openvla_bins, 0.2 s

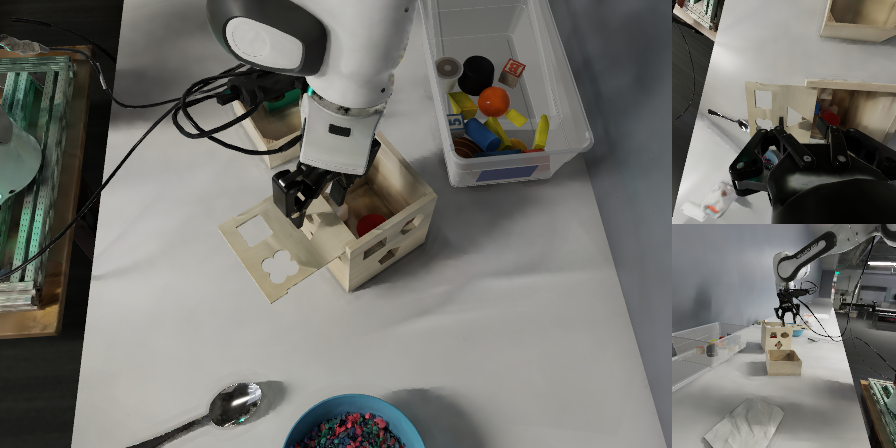R -24 -20 782, -17 57 81, 77 -44 47, 61. Camera 842, 0 -45 -89

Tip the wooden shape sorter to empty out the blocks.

134 113 125 134 118 76 174
